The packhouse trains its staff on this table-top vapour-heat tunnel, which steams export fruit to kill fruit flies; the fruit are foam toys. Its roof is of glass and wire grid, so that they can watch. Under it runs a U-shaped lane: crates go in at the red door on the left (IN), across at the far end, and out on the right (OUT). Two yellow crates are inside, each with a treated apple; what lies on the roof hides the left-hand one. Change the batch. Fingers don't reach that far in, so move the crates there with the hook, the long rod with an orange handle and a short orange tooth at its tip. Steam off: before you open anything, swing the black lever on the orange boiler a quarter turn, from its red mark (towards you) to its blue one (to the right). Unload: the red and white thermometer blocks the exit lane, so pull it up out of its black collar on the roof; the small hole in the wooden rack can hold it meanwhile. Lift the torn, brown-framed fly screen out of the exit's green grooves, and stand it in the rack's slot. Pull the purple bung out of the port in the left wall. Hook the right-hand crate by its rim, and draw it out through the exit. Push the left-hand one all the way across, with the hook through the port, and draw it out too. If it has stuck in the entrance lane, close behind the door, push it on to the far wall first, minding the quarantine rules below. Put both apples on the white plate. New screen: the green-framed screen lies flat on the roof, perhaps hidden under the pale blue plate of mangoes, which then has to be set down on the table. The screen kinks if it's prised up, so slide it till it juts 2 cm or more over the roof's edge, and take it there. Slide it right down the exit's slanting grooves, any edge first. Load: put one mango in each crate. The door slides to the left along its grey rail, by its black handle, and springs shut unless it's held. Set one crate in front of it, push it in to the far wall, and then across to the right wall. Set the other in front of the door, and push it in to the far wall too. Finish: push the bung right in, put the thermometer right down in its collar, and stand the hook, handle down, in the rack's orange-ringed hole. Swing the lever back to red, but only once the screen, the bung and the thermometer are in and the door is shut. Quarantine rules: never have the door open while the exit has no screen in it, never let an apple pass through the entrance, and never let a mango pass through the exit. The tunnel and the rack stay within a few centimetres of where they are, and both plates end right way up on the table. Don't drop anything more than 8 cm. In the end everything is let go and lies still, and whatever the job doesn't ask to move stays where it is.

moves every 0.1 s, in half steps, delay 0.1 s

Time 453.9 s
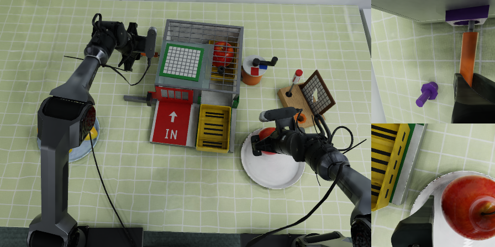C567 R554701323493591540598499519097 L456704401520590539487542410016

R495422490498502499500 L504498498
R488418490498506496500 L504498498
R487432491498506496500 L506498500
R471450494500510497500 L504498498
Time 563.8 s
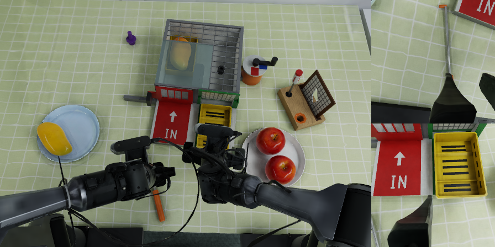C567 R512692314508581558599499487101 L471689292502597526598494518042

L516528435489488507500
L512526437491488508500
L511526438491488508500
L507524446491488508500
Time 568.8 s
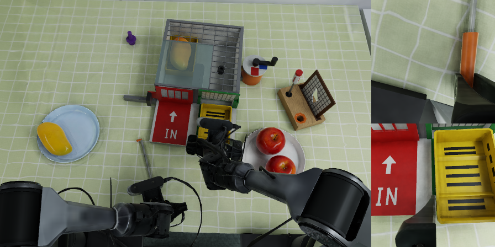C567 R514702323507581558599500487092 L476712274494598518596500528016

R500504497
hold
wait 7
L500470500500502500490
L497442500
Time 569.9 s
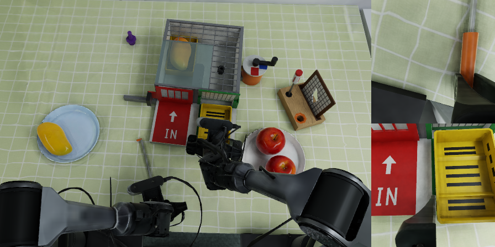C567 R514702323508581558599500487092 L476712274495598518596500528016

L485430508498516509490
L470432514497528516490
L462446520496540520490
L462454523496544520490
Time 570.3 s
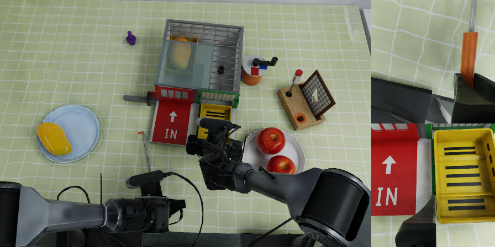C567 R514702323508581558599500487092 L474703276491598518598505518016

L471456531498546517490
L479454537501546514490
L493450552505546510490
L501446567510548506490
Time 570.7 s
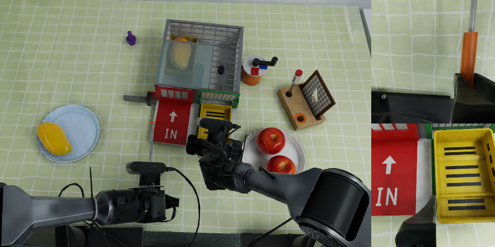C567 R514702323508581558599500487092 L469697283486597519598516491016

L511444576513544503490
L516444580516538503490
L517446575516532500490
L517448575516526500490
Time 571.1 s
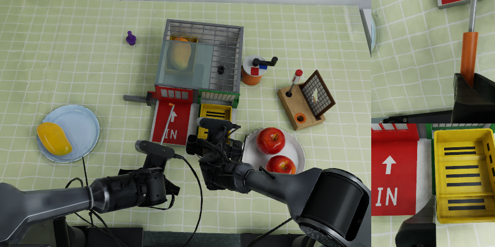C567 R514702323508581558599500487092 L471690295490595528594519470016

L516450577516522500490
L518450581516522500490
L512462560511516499490
L510466562508514499490
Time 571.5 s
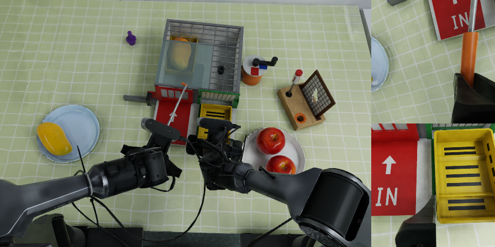C567 R514702323508581558599500487092 L473684308493593536590521461016

L508466570507510501490
L511462583508512499490
L510468562508510499490
L503472564506508500490
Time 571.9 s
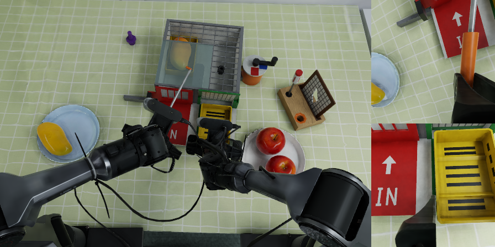C567 R514702323508581558599500487092 L472680319493592538588524458016

L498472572501506498490
L495470585501508498490
L499476560500506497490
L493484557497506497490
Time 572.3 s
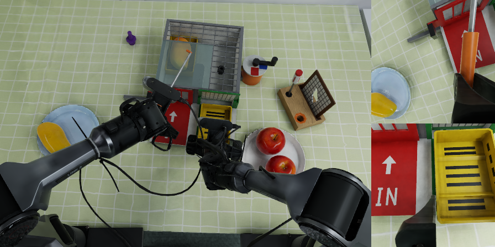C567 R514702323508581558599500487092 L470677331493592539587525456016

L487488565494504495490
L479486577491506495490
L486486556494504495490
L483490551492506493490
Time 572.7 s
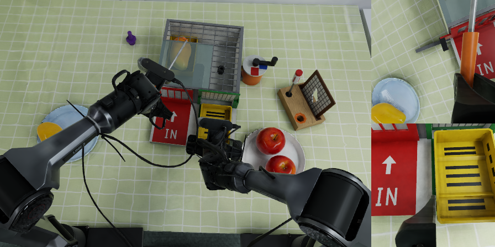C567 R514702323508581558599500487092 L467677342495594535586522454016

L476496556488506492490
L470500566487508491490
L478496547491508492490
L475498544492510491490
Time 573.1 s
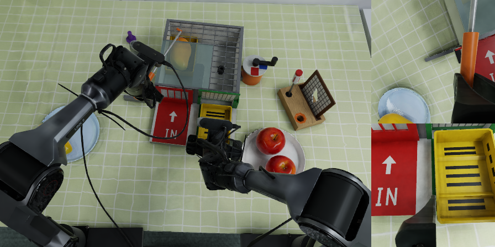C567 R514702323508581558599500487092 L461679352498596528586516451016

L471500552492512485490
L465502562490516484490
L474498546495512488490
L474498543496516486490
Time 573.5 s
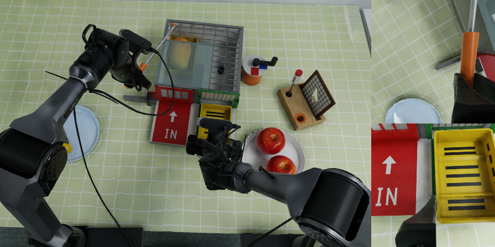C567 R514702323508581558599500487092 L454681361506597523584508446016

L470500548499518483490
L462502557500522482490
L472498542502516486490
L472498542506520487490
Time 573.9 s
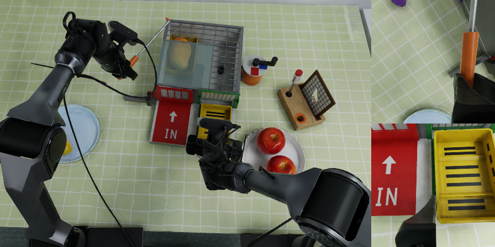C567 R514702323508581558599500487092 L447684369515597521579501439016

L468498546509524487490
L462500554513530485490
L451504558516532487490
L448506558519534490490
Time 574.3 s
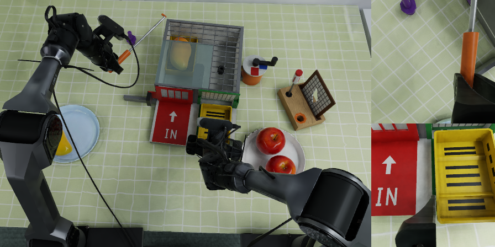C567 R514702323508581558599500487092 L439688377524595522571498429016

L460502550519530493490
L458504549523532498490
L454506553527534502490
L468498544524528502490
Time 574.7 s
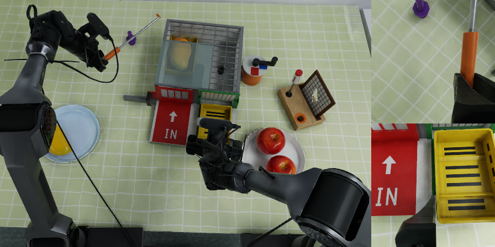C567 R514702323508581558599500487092 L429692384529593525557504418016

R477500496 L465500544525528505490
R453496497 L461504546528532508490
R429496500500500500490 L457510547531538513490
R414496502 L452514546531538519490
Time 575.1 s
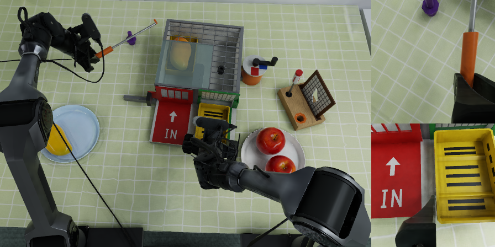C567 R509702324509581558599500484092 L421697390529591530542516410016

R438496502 L470500535524526512490
R436496503 L474498533522524514490
R428496507 L473500535524528518490
R444496504 L480494530520522514490
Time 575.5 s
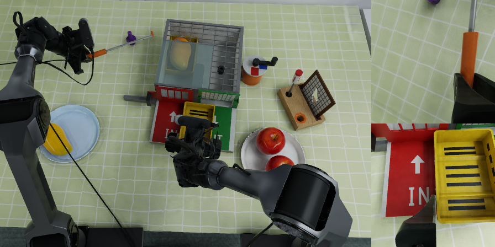C567 R498702325510581558599499484092 L415701394526590534525528407016

R442496503 L478498529518522516490
R444496504 L477498527518522516490
R444496504 L477498527517522517490
R448496503 L489498528517522517490
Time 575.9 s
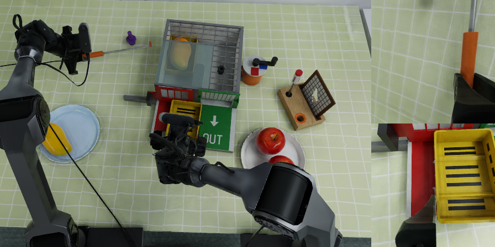C567 R489702326509581558599500485092 L411705397523590537510536407016

R456496502 L499496528517522517490
R463496500 L508492528515520516490
R477496499 L517488523511514509490
R486496498 L526482519509510505490
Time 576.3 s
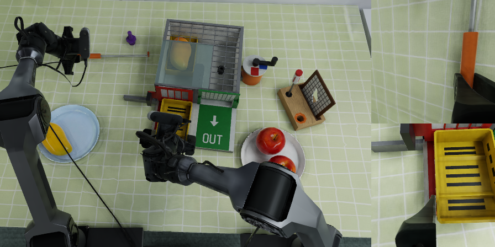C567 R483702327509581558599500485092 L409707399519590539498540408016

R491496498 L533478517507506501490
R494496498 L531478516507506501490
R494496498 L531478516507504498490
R494496498 L529480515507504498490
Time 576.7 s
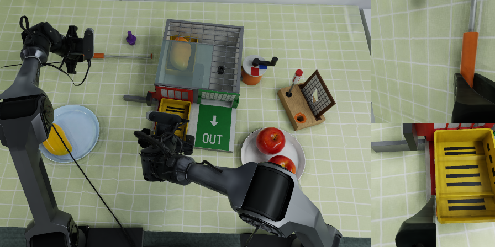C567 R483702327509581558599499485092 L412707400519590539495540409016

R494496498 L525480514506502500490
R495496496 L521478513506502500490
R495498496 L516478512507500498490
R497498497 L514478512507500498490
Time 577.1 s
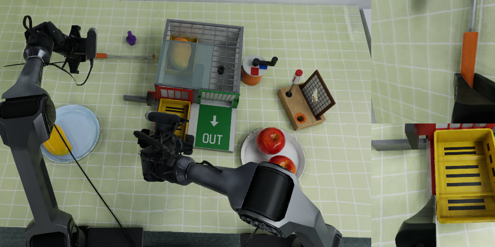C567 R482702327509581558599499486092 L414707401520590539495541409016

L512480510
L513480509
L512480508
L510482506
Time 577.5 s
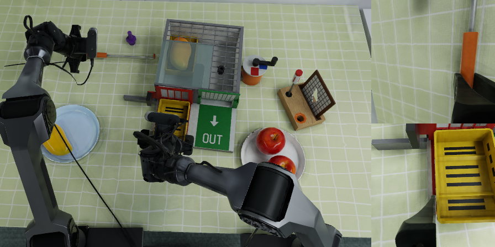C567 R482702327509581558599499486092 L414707401520590540494541409016

L506484505
L503486505
L500492503
L500496503
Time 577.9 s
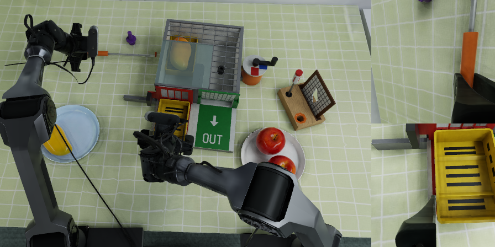C567 R482702327509581558599499486092 L415705402520589541495543410016

hold
hold
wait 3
R502498501500500500514
R500498500502500501510
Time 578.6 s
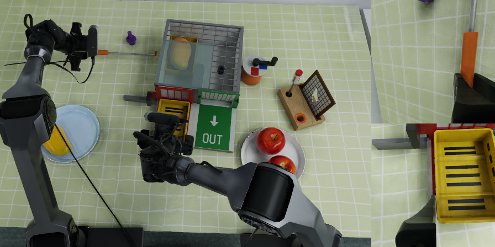C567 R482702327509581558599499486094 L415705402520589541495543410016

R502498501502500501507
R502494507
R501492508
R501492508
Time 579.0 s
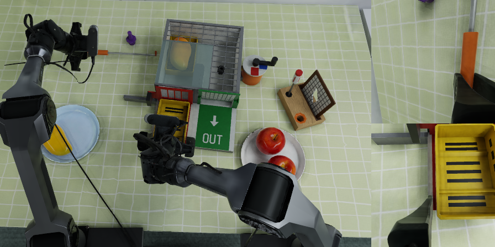C567 R482703326508582557599499488101 L415705402520589541495543410016

R498470490
R495448475
R510434458498498499500
R523434449494496498500
R532442451493494496500
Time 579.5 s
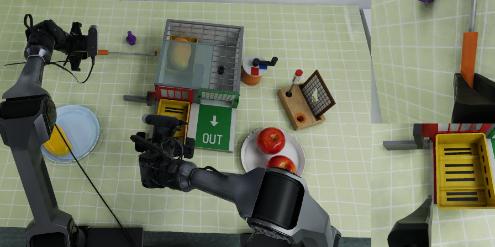C567 R482693321506581558599501489101 L415705402520589541495543410016

R550460454491490495500 L500500497
R564470453490484494500 L501498496
R574474453488482492500 L502498494
R546484468493486496500 L502498494
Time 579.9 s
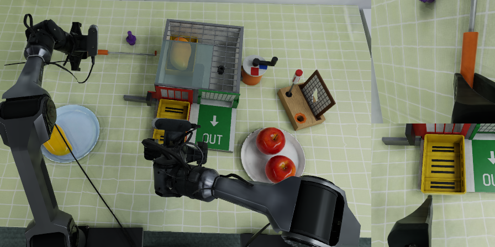C567 R492686313504584555600498496101 L415704402520589542495544410016

R544490467491486498500 L502502494
R554492462491484498500 L500502494
R566490454489482498500 L500504494
R544494467493486499500 L500504494
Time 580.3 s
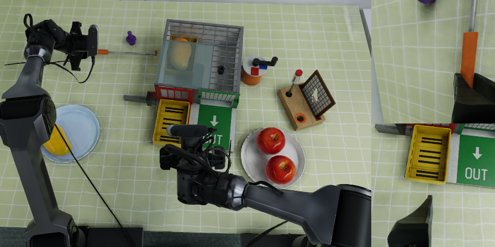C567 R501683307501586551600497504101 L415704402520589542495544410016

R547500467493486499500 L508502497
R554504462492484501500 L517502499497502500490
R566504454490482499500 L524502502
R547504467493488499500 L519500503
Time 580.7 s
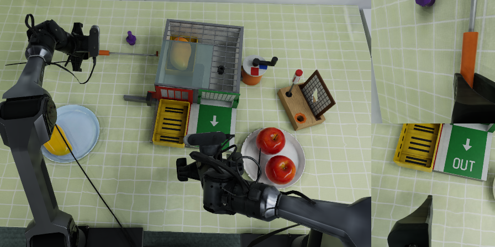C567 R510682301496588548599497513101 L418704402521589541495543410016

R542508470494488500460 L516502500499504502490
R540510471494488500460 L513506500
R540512471494488500460 L513506500
R535510475494490500477 L513506500
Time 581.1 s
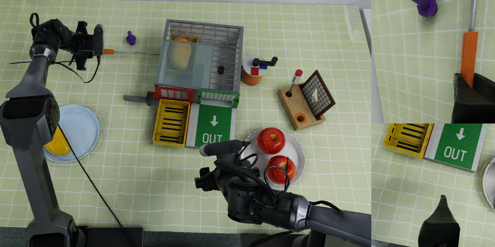C567 R517682297494589546598498518060 L420704402521588542494544410016

R527510478494492500490 L510506501
R516508487497494500500 L506506500
R512508489 L504506501
R512508489497496500500 L506508500499502502490
